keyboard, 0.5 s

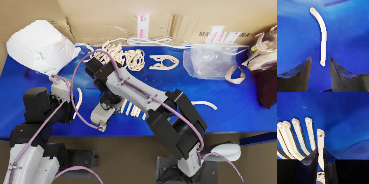R -70 765 235, -6 99 -14, -91 0 41, 8. L -253 757 198, 19 76 63, 96 -1 -28, 32. Camera 815, 1 94 33, 100 -1 0

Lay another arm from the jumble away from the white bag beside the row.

R> x8
